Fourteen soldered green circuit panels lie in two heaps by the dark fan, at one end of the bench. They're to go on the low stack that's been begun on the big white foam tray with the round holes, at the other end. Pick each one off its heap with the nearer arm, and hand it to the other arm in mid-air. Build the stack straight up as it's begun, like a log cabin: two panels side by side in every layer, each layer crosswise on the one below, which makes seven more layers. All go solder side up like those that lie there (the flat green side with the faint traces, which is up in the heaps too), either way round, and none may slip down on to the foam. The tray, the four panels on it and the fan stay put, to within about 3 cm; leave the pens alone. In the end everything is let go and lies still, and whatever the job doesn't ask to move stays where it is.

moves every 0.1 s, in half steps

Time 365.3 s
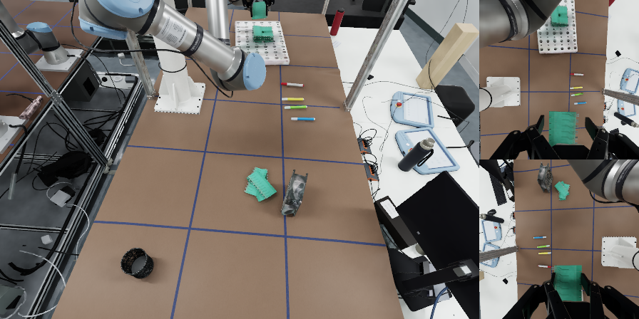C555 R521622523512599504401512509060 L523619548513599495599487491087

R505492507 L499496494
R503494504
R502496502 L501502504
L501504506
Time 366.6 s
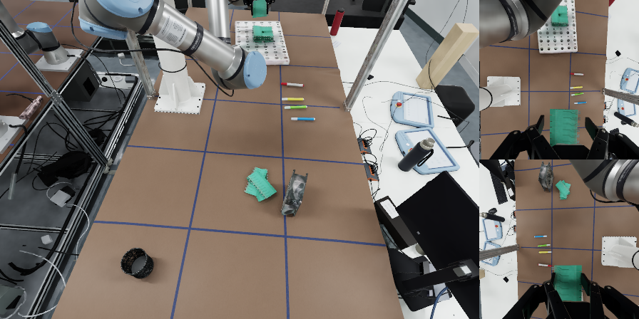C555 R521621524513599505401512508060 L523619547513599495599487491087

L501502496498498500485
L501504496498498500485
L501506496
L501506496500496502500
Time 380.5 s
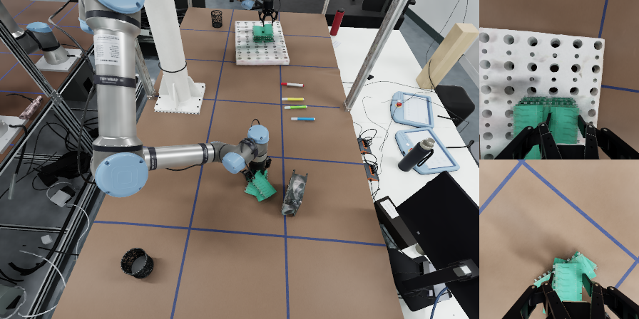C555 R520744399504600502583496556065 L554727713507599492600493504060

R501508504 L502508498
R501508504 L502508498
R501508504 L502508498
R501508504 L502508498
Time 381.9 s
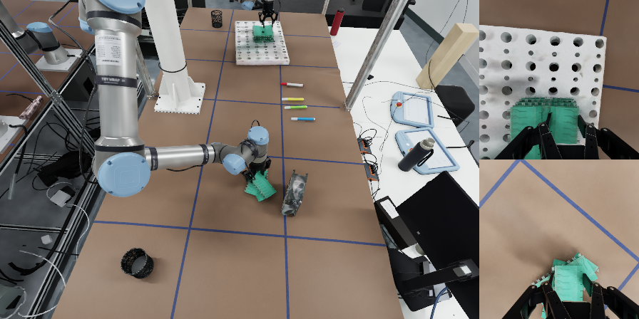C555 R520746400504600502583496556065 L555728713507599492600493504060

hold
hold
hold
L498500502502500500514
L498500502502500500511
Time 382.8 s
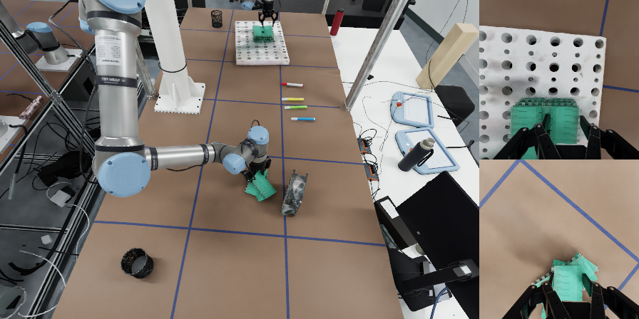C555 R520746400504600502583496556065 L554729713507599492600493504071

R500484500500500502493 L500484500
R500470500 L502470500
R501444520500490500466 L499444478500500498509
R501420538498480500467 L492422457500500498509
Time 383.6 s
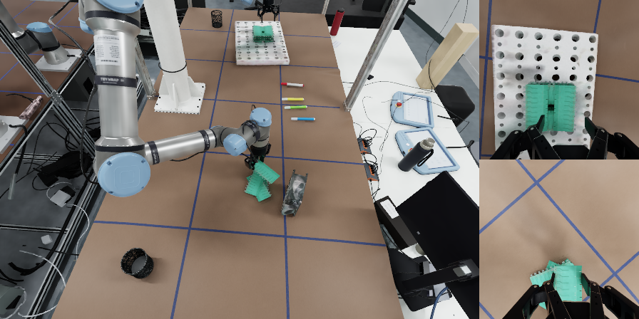C555 R520731411502600501570498571060 L552714701507599492600493503087

R501392631496432501490 L470408363
R500394635496430501490 L469408361
R500394635496430501490 L469408359500502498500
R500394637494428501490 L471406357500504498500
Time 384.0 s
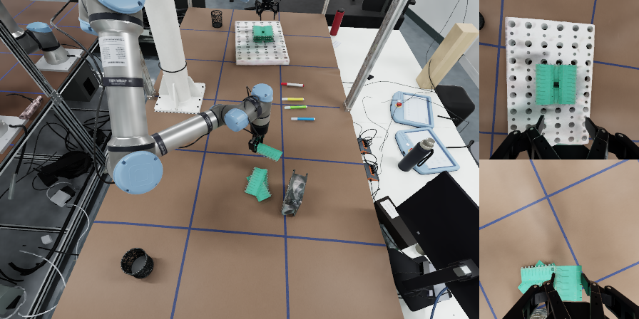C555 R521718427501600500547499588060 L549703685508599493600493502087

R500394637494428501490 L473406356
R500394637494428501490 L473408356
R500394635496428499490 L471408357502504498500
R500394635496428499490 L471408357
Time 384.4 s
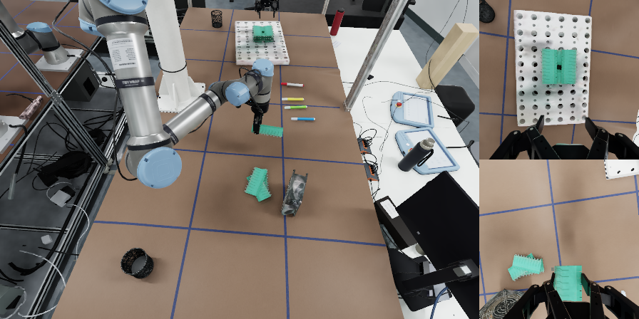C555 R521705443501600498519502598060 L545692667508599493600492500087

R500394635496428499490 L471408355
R502394635496430499490 L471408355501504496500
R502394637496430499490 L471408355
R502394637496430497490 L471408357
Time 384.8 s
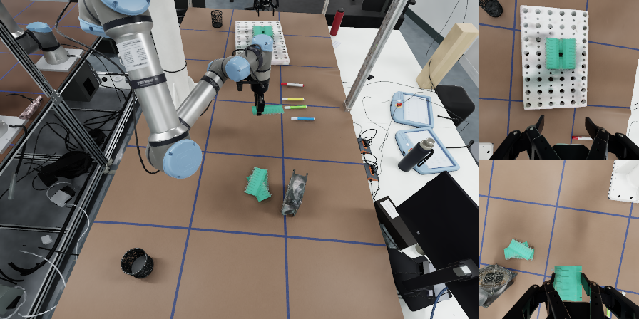C555 R521692459502600497490503599060 L542681650509599494600491499087

R500394637496428497490 L471408357500504498500
R500394637496428497490 L471408357
R500394637496428497490 L471408357500504498500
R500394637496428497490 L471408357
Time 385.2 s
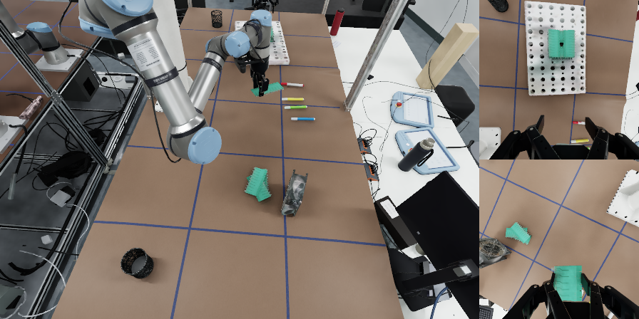C555 R522680475505600496461505592060 L538670633509599493599490497087

R502394637496428497490 L471406357500504498500
R502394637497428496490 L471406357
R502394637497430496490 L471406355502504498500
R502394637497430496490 L471408355
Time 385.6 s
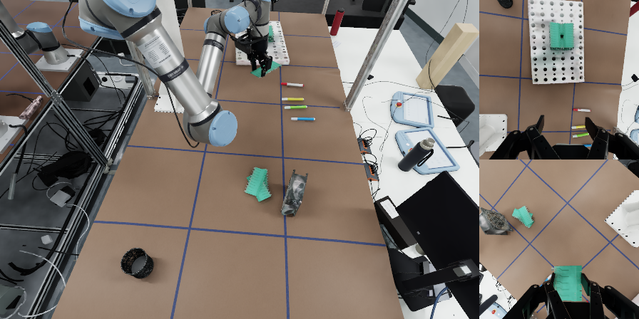C555 R522667492507600497436507576060 L535659616510599494599490496087

R502394639497430494490 L471408355501504496500
R502394639497430494490 L471408355
R500394639497428494490 L471406355
R500394639499428494490 L471406355500504498500
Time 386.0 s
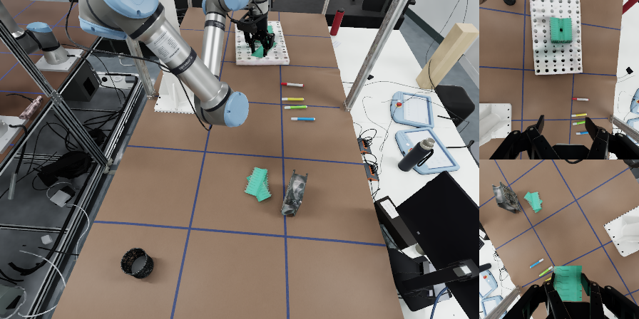C555 R522654508510599498416509554060 L532648599511599494599489494087

R500394637499428496490 L471406357
R502394637499428496490 L471406357500504498500
R502394639499432496490 L471408357
R502394639499436496490 L471408355
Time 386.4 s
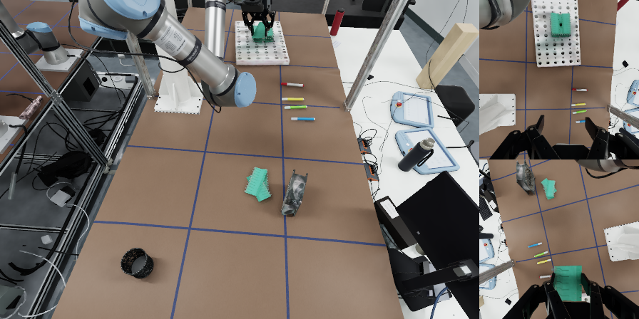C555 R523641525512599502404511527060 L528637582512599494599488493087

R501404627499450496490 L472416366
R501414615499464496490 L476424380
R499438583500478498490 L483444414
R499460555500488498490 L488462443
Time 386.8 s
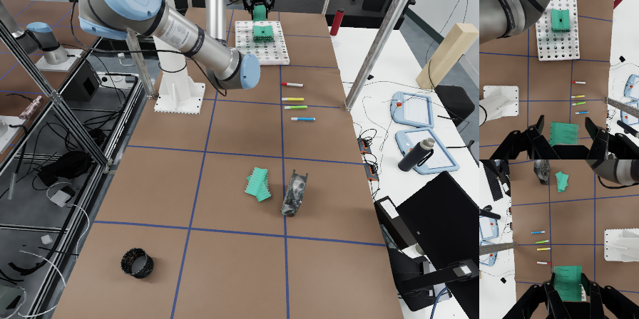C555 R523631538513599504401512511060 L525629568512599494599488492087

R500478530500494500490 L494478467
R500490516 L498488482
R499496508 L499494490
R499498504 L499498494
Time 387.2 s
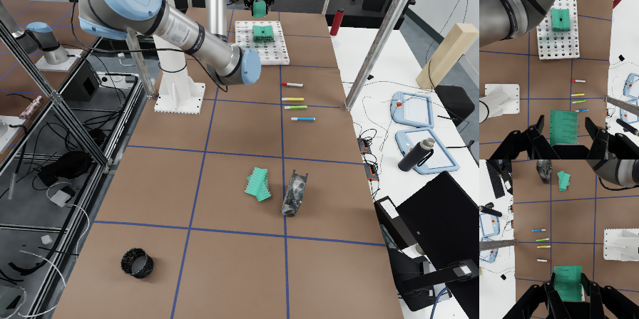C555 R523629541513599504401512509060 L525627565512599494599488492087

hold
hold
hold
hold
hold
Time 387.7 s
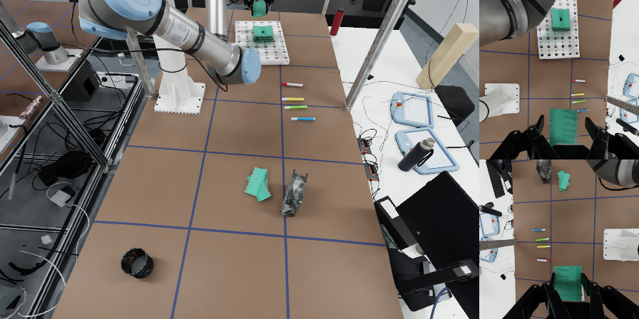C555 R523629541512599504401512509060 L525627564512599494599488492087

L502502500500502498485
L500504498500500498485
L500506498500500498485
L500506498
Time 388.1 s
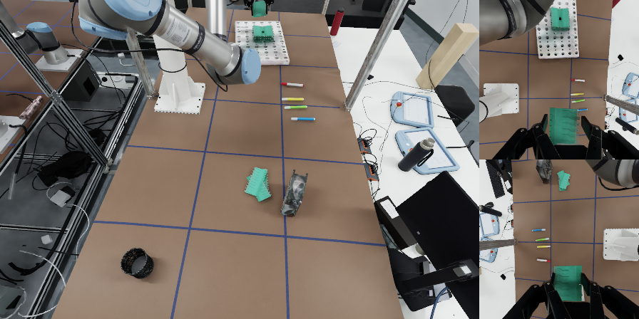C555 R523629541512599504401512509060 L525627564513599493599487492074

L499508496500498498500
L499506496
L499508496498496498500
L499506496
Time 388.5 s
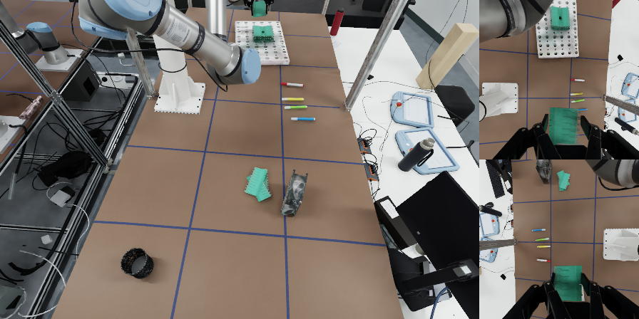C555 R523629541512599504401512509060 L525627563514599493599486493072

L499508496497496496500
L499508496
L498506498
L498506498
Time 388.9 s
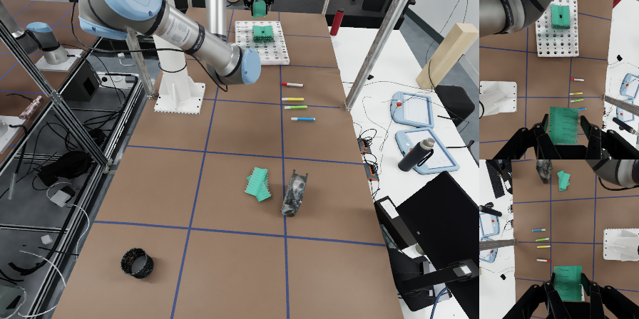C555 R523629541512599504401512509060 L524628563515599492599485494072

L498504498
hold
L500504500500500500460
L500502500500500500460
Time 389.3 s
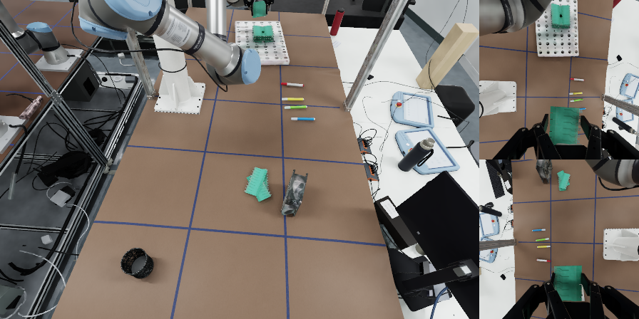C555 R523629541512599504401512509060 L524628562515599492599484494072

L500502502500500500460
hold
R500500502500500500528 L500502502500500500467
R500500502500500500528 L500502500500500500467
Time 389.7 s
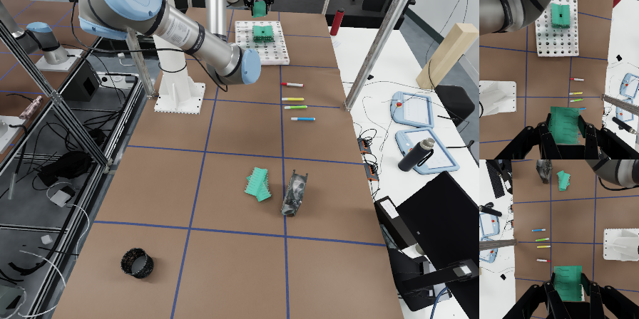C555 R523629541512599504401512509060 L524629562515598492599484494060

R500500500500500500528 L500502500500498500467
R500500500500500500528
R500500500500500500526
R500500500500500500508
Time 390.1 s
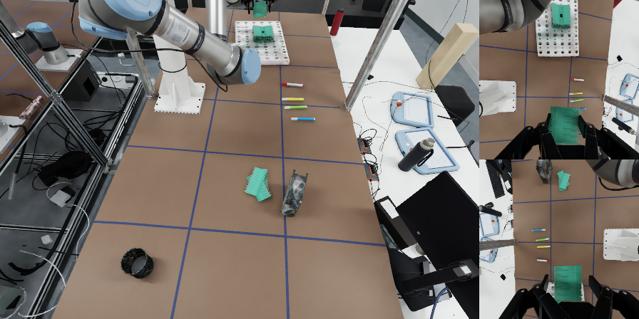C555 R523629541512599504401512509088 L524629562515598492599484495060

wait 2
L502502502500502500490
L509508505502506500490
L520520512502510502490
L533536520504518501490
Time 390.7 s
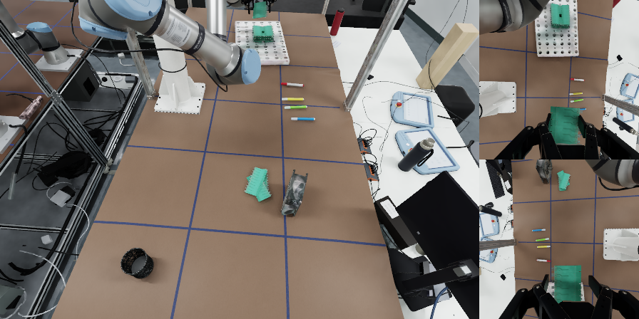C555 R523629541512599504401512509087 L525630563515599493599484493060

L546552530506524503490
L560570542508530503490
L572586555509538505490
L582600570511544505490
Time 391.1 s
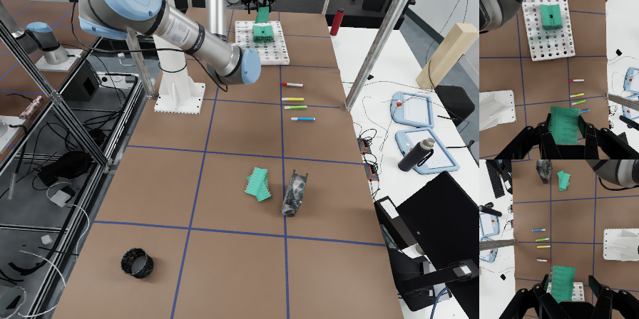C555 R523629541512599504401512509087 L531638567513599494597486481060

L590614587511550505490
L595626606511554507490
L599636624509558507490
L598644644509562509490
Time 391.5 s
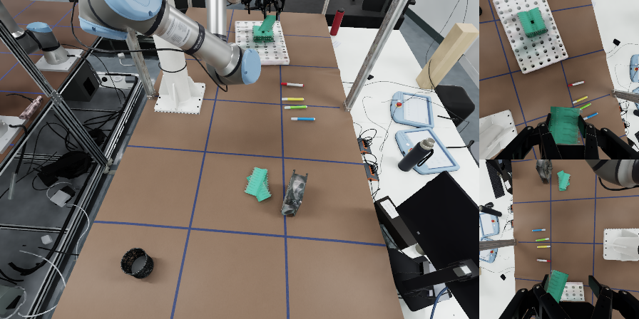C555 R523629541512599504401512509087 L542653579509600496591490460060

L596650663507564509490
L591654682507566509490
L568618646505552507490
L559620660503552508490
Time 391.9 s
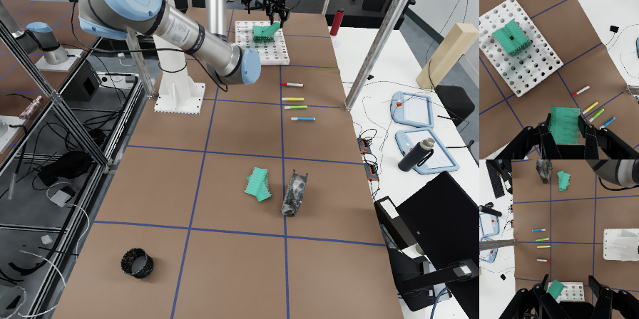C555 R523629541512599504401512509087 L553670598504600498578495438060

L551622675501554508490
L547632702501560510490
L538638725499564510490
L526606680499550508490
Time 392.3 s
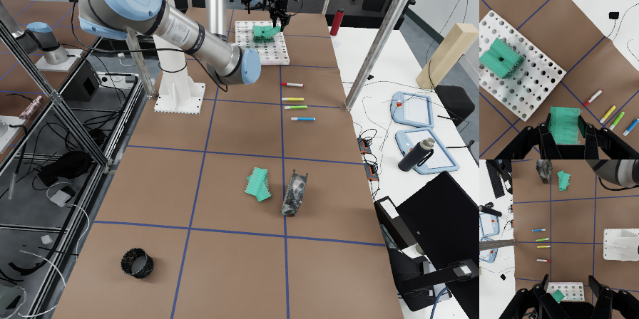C555 R523629541512599504401512509087 L558686620500600498561498421060

L515604690497550506490
L504602695497550506490
L492606715495554507490
L482606726493556507490
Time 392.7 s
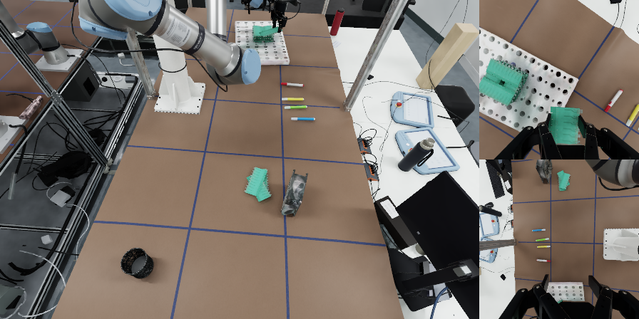C555 R523629541512599504401512509087 L559698643496600497543499410060

L468602728493556507490
L459592721493554505490
L451582706493550505490
L446572687492544503490
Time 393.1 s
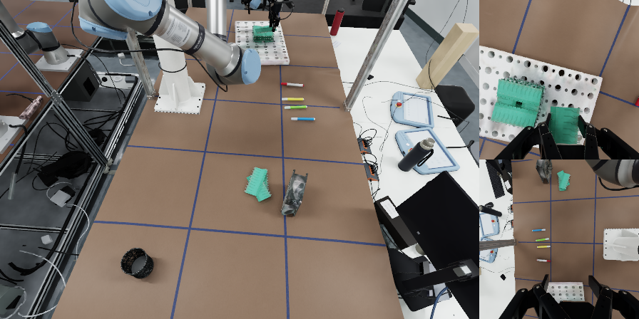C555 R523629541512599504401512509087 L555710669493600495522497403060

L447560664492538503490
L450550640492532503490
L458538610494526503490
L468526581494520501490
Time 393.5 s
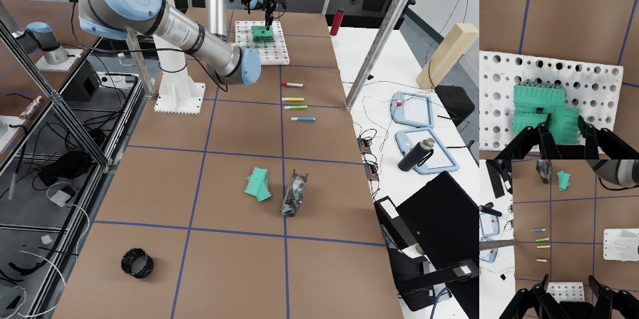C555 R523629541512599504401512509087 L549717687490599494508494401060

L479516551496512501490
L488508530498508500490
L494502517
L499500508
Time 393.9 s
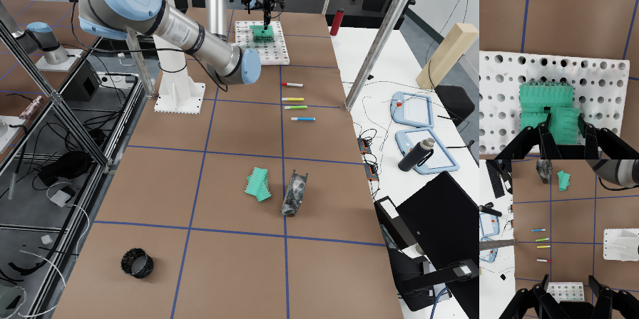C555 R523629541512599504401512509087 L547718691490599493504493400060

L501498504
hold
hold
hold
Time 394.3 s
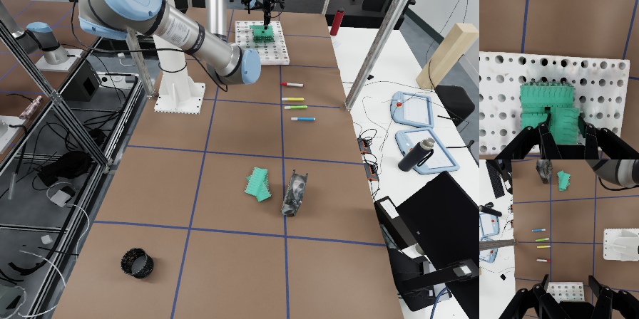C555 R523629541512599504401512509087 L547718692490599493504493400060

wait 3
R504506497
R515524492
R534552479500502500500
R554590463500504500500
R575626440500508500500
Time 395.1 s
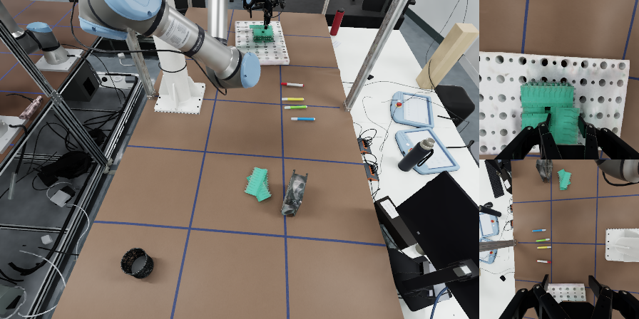C555 R526634539512599504401512509087 L547718692490599493504493400060

R592662415502510500500
R602694386502512500500
R582658402502510500500
R582678374502510500500
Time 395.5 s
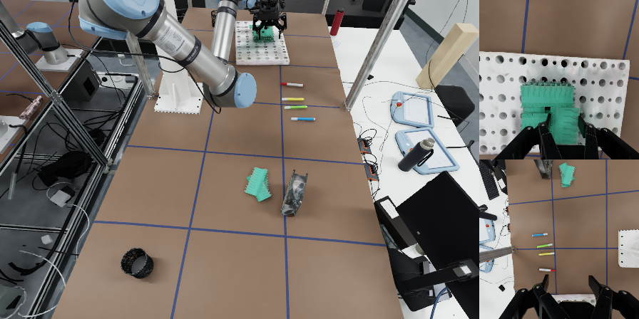C555 R537654528513599504402512514087 L547718692490599493504493400060

R582696344500512502500
R563660369500510502500
R562684330500512502500
R555700293502514500500
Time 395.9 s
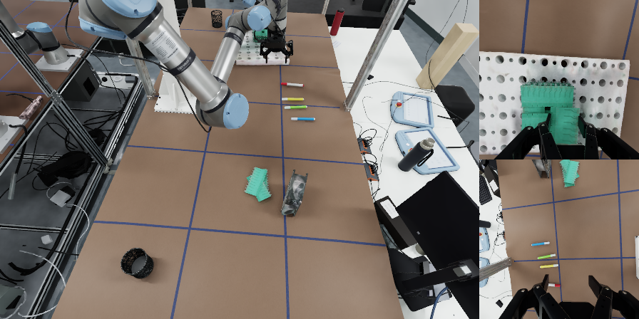C555 R545675511512599504402512518087 L547718692490599493504493400060

R542662327502512500500
R532680286502512500500
R519632336500510500500
R507650293500510502500
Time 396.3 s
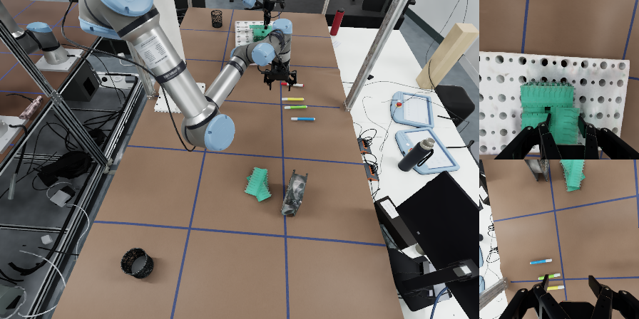C555 R550696489513599504403512523087 L547718692490599493504493400060

R489664251502512502500
R487634292502510502500
R467642254502512500500
R472602316502510500500
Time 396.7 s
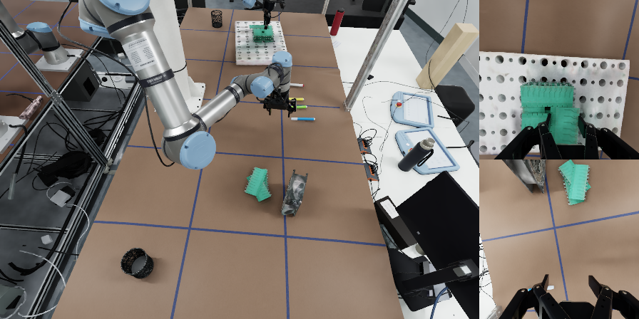C555 R549713462512599504404511527087 L547718692490599493504493400060

R451608281502512500500
R429610253502512500500
R439588296502510500500
R418586275502512500500
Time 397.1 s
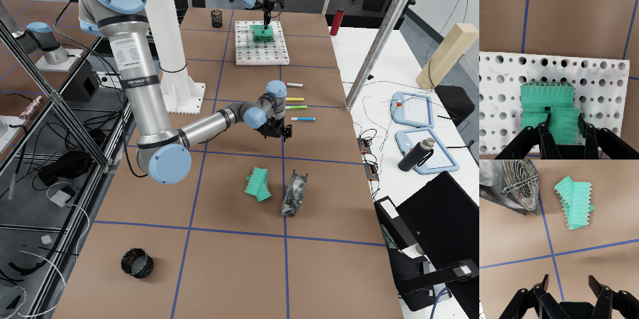C555 R542726436513599504406511531087 L547718692490599493504493400060

R403580269502512502500
R417560317502510502500
R407554313502510502500
R402544321500508500500
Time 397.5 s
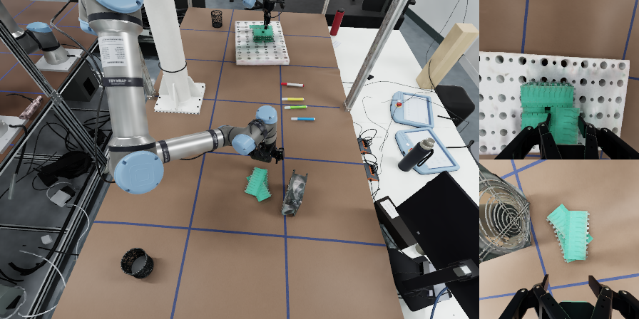C555 R532734413513599505407510535087 L547718692490599493504493400060

R399538330500508500500
R405530349500508500500
R424522385
R448514424
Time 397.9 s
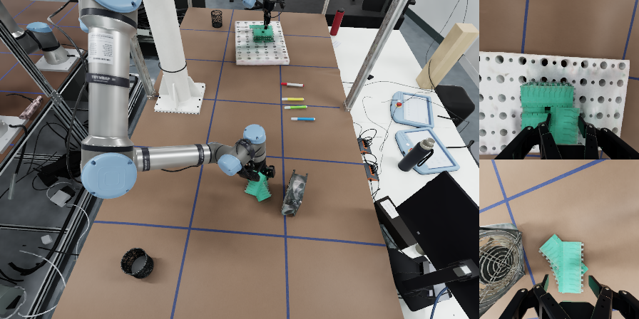C555 R521738395513599504408510538087 L547718692490599493504493400060

R468508456
R483504476
R492502487
R497500494
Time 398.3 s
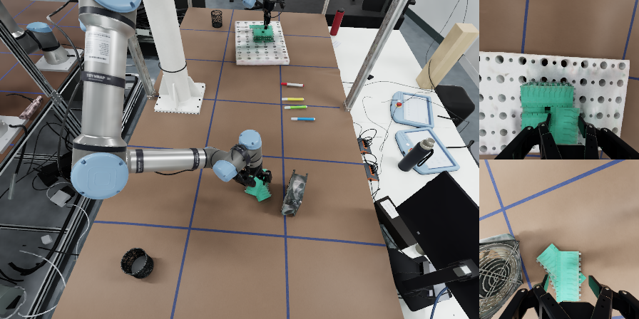C555 R518738390513599504408510539087 L547718692490599493504493400060

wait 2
R503498504
R503500504
R503500504
R503500504
hold
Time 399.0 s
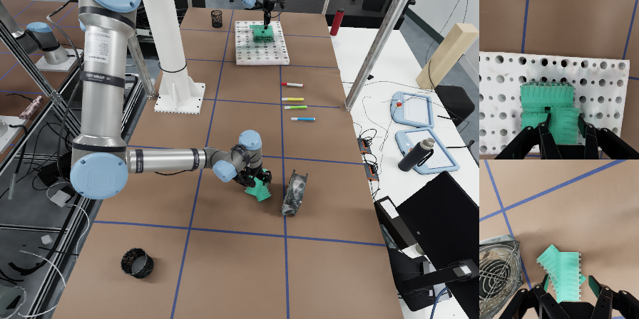C555 R518738390513599504409510539087 L547718692490599493504493400060

hold
hold
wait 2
R497506494500500500478 L510506501
R494512489500500500478 L518510502
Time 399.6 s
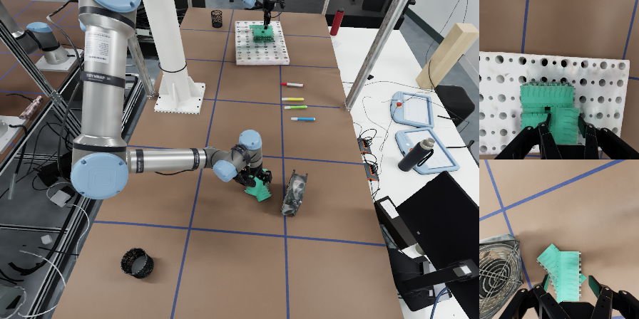C555 R518739390513599504408510539087 L547718692490599493504493400060

R492518483500500500478 L527512503
R491520479 L531514502
R491522479500500500490 L531514502
R491518481 L527510503
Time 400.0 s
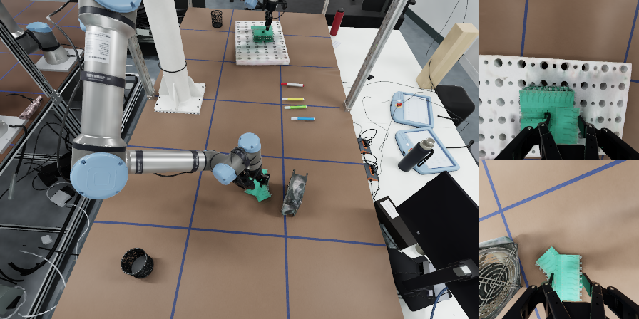C555 R517741388513599504408510539065 L550720692490599493504494400060

R494518485 L525512503
R494518487 L520512501
R496520488 L518514502
R497518490 L516514502
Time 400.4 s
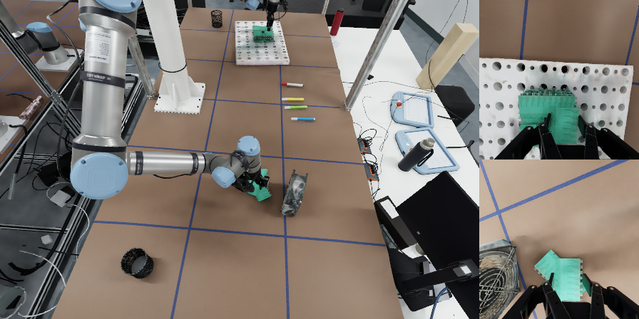C555 R517743387513599504408510539065 L553721692490599493504493400060

R497518492 L514514500
R499516494 L512514500
R499514496 L512514498
R499514496 L510514499
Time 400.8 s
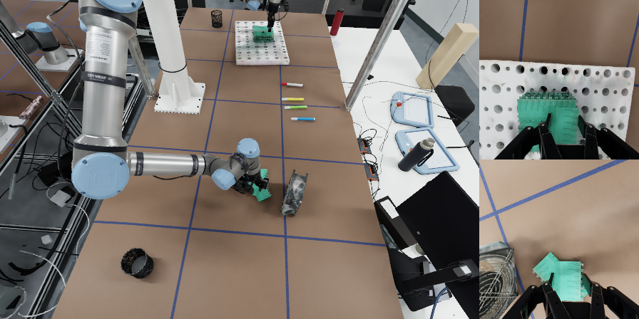C555 R517745386513599504408510539065 L554723692490599493504493400060

R499512496 L510512499
R500510498 L508510499
R500510498 L508510499
R500508498 L506508499
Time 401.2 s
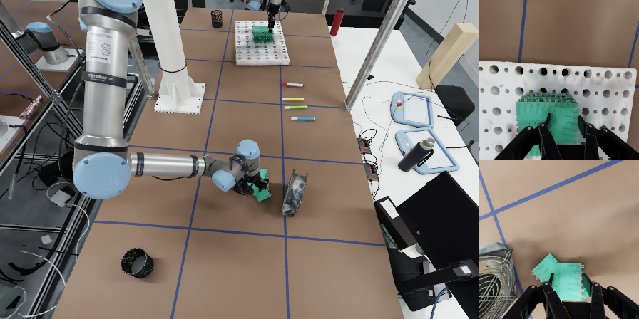C555 R517746386513599504408510539065 L555724692490599493504493400060

R500508498 L506508499
R500508498 L504508499
R500508498 L502508500
R500508500 L502508500
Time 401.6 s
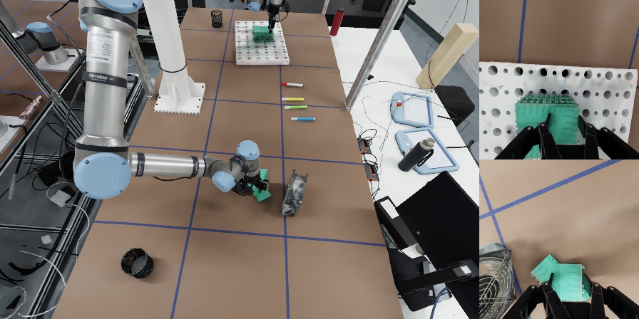C555 R516747386513599504408510539065 L556725692490599493504493400060

R500508500 L500508498
R502506500 L500508498
R502506500 L500508498
R502506500 L500508498
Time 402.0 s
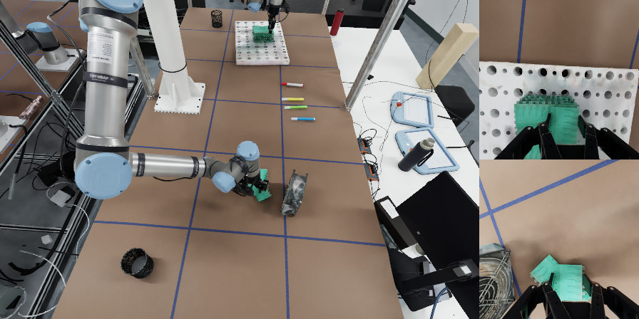C555 R517748386513599504408510539065 L556726692490599493504493400060

R502506500 L500508498
R500506500 L500508498
R500506500 L500508498
R500504500 L500506500
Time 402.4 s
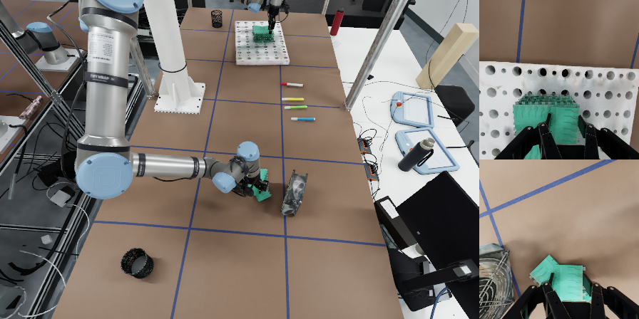C555 R517748386513599504408510539065 L556726692490599493504493400060

L500504500
hold
hold
hold
L500502500500500500514
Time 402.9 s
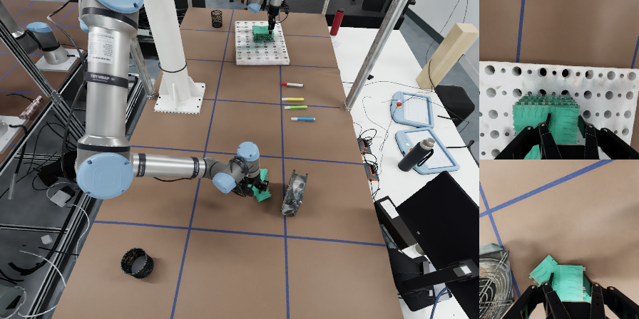C555 R517749386513599504408510539065 L556727692490599493504493400060

R500498500 L500500500500500500511
L500500500500500500511
L500500500500500500511
R500498500500500502493 L500500500500500500508
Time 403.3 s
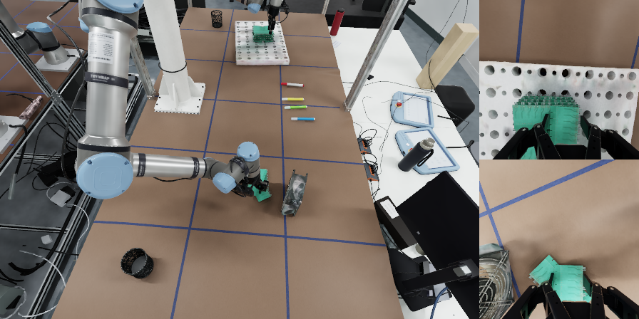C555 R517749386513599504408510539065 L556727692490599493504493400071

R500498500500500502493
R500484500500500500493 L500486498
R500470500 L500472498
R499442520500498500465 L495444476500494500509
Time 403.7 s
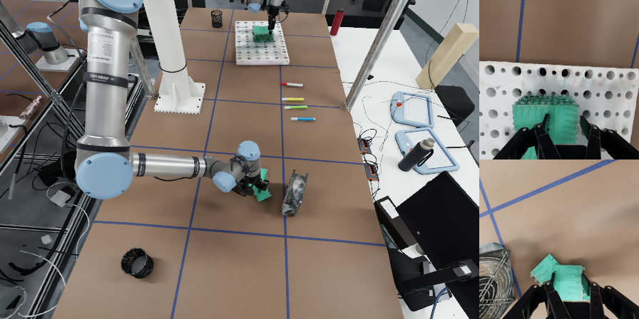C555 R517747386512599504408510539060 L555726692490599493504493400071

R501418536500496500467 L490420457500486498509
R501398570500494500466 L482406422500474498517
R503386598500492500466 L474398393498466498517
R502380621500492500490 L469394369498458498510
